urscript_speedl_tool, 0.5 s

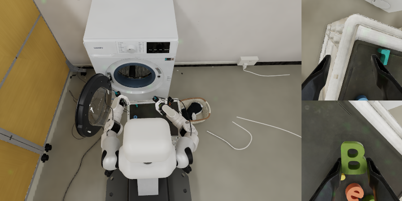R 91 1101 522, -9 90 44, 68 -26 69, 24. L -169 1086 537, 13 89 45, 89 -30 34, 40. Camera 1608, 1 89 46, 100 -1 0

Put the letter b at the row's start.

speedl(in_tool([0.058, -0.098, 0.005, -0.10, -0.13, 0.89]), a=5) # right
rq_move(144) # right
speedl(in_tool([0.000, 0.000, 0.000, 0.00, 0.00, 0.00]), a=5) # left
rq_move(7) # left
